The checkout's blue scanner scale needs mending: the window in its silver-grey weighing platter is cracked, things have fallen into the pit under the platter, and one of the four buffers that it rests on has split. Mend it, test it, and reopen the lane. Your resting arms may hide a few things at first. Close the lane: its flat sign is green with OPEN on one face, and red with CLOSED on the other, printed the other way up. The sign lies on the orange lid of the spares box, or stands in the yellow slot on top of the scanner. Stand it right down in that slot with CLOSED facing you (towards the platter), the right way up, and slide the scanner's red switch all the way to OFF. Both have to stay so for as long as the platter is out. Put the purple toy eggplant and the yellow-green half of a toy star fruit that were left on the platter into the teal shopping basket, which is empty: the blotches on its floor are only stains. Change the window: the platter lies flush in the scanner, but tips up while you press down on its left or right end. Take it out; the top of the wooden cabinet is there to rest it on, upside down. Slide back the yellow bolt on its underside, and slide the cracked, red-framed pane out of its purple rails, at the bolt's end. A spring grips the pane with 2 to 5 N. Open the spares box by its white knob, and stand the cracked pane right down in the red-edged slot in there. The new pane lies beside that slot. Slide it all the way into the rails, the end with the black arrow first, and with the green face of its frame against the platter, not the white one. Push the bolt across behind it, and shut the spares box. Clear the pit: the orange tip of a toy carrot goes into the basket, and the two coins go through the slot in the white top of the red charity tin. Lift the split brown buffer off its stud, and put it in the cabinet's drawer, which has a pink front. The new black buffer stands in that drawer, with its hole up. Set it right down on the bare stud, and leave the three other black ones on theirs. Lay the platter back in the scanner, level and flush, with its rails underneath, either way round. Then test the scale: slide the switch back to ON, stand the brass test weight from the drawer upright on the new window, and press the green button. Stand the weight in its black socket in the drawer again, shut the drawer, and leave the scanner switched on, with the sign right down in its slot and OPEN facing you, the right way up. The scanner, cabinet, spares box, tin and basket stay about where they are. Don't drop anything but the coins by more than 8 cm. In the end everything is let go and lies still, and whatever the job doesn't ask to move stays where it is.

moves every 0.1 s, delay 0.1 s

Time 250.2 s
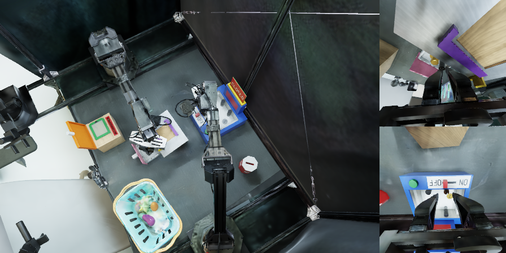C573 R514776352491599492450503587034 L454786308495598481597501477006

R508491509503501501500 L502498499
R506488507503501501500 L502498499
R506486506504501500500 L502498499
R505485505504500500500 L502498499
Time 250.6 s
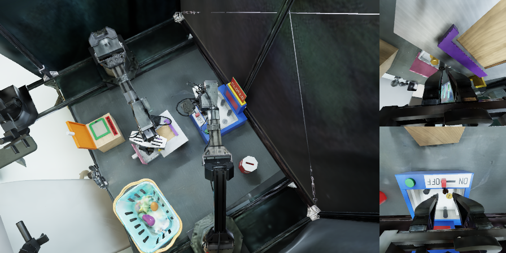C573 R514778353491599492451503587034 L454786307495598481597501477006

R505486504504501500500 L502498499
R505484504504501501500 L502498499
R504486503503500500500 L502498499
R503486502 L502498499
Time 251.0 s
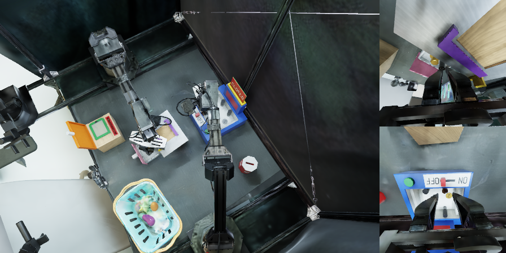C573 R515777354491599493451502587034 L454786307495598481597501477006

R501488502 L502498499
R500492502 L502498499
R500495501 L502498499
R500498501 L503498499
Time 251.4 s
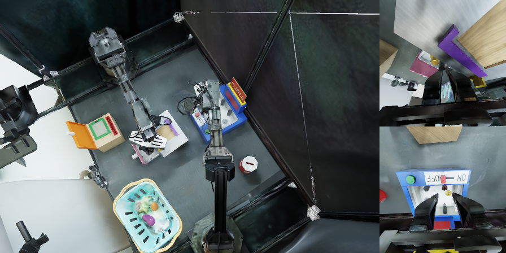C573 R515775354491599495451500587034 L454786307495598481597501477006

L502498499
L502498499
L502498499
L502498499
L502498499500500499514
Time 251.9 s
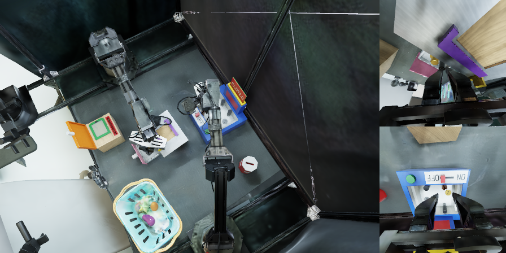C573 R516774354491599495451500587034 L454786307495598481597501477006

L502498499
L502498499
L501499499499500500492
L501499499499500500491
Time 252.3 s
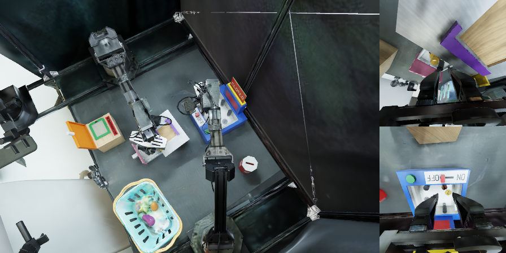C573 R516774354491599495451500587034 L454786308495598481597500477017

L500499499499500500494
hold
hold
L499499499
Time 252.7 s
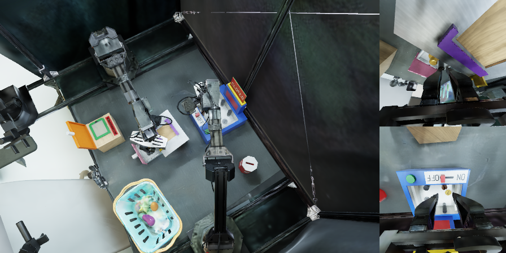C573 R516774354491600495451500587034 L455786307495598481597500477010

L499498499
hold
L500496500
L500495500
L500494501
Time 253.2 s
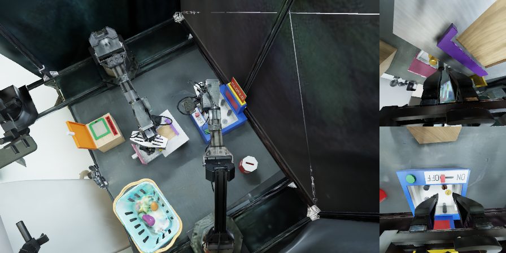C573 R516774354491600495451500587034 L455786308495598480597500477009

L501493501
L502491500
L502491500
L502490499
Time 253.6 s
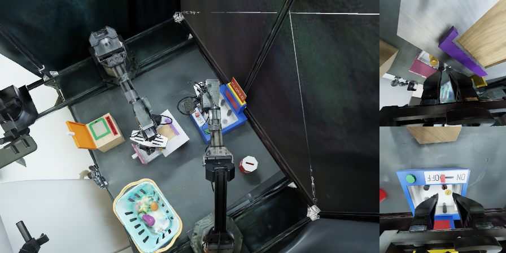C573 R516774354491600495451500587034 L455786308494598481597501477009

L502489499
L502488498
L502488498
L502488498
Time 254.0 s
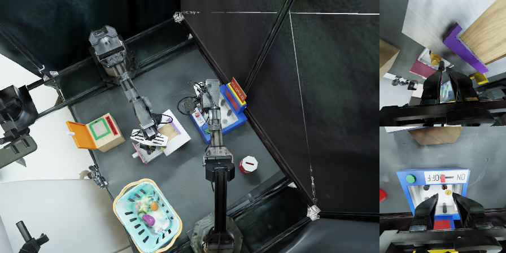C573 R516774354491600495451500587034 L456784309494598482597501477009

L502486497
L501486497
L501487497
L501488495498500498526
